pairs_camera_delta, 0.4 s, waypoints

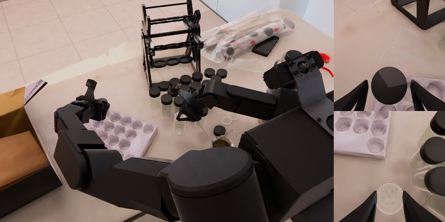R 49 13 1029, -55 41 73, 28 -73 62, 35. L -247 -25 1083, 27 -22 94, 95 25 -21, 57. Camera 897, 0 -65 -76

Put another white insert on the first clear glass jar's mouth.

R: position x=-2 y=+1 z=+1 rotation rx=-0.1 ry=+0.9 rz=+0.4 grip=-7 | L: position x=+1 y=+1 z=+0 rotation rx=+0.1 ry=+0.3 rz=-0.6 grip=+1
